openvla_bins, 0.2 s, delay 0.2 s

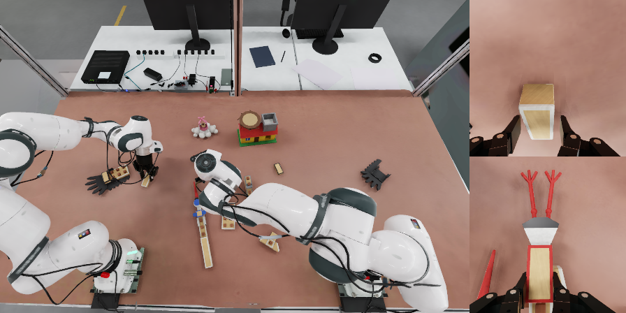R -126 103 1013, -10 23 97, 89 -42 19, 32. L -471 114 1090, -15 81 57, 95 28 -15, 50. Camera 1046, -1 -44 -90

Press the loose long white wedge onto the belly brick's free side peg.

128 128 128 128 128 128 1 128 128 128 128 128 128 145
